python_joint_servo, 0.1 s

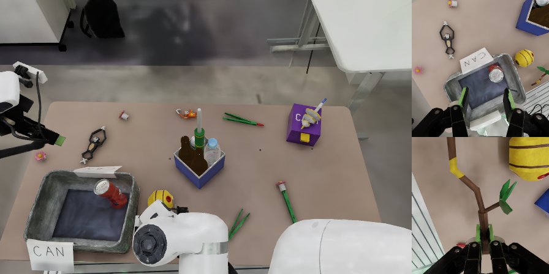R joints 41 2 30 -131 -26 126 1, 239 37 76, 30 -16 -94, 95 -1 30, 11. L joints -4 -37 4 -130 -14 104 34, 399 350 349, 19 -29 -94, -51 -85 15, 55. Camera 28 -5 952, 51 -2 -86, -2 -100 0
right.servo_j([0.707, 0.028, 0.516, -2.280, -0.447, 2.206, 0.011])
right.gripper.move(0.011)
left.servo_j([-0.066, -0.654, 0.073, -2.263, -0.242, 1.809, 0.586])
left.gripper.move(0.055)

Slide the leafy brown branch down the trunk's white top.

right.servo_j([0.705, -0.088, 0.515, -2.276, -0.401, 2.159, -0.059])
right.gripper.move(0.000)
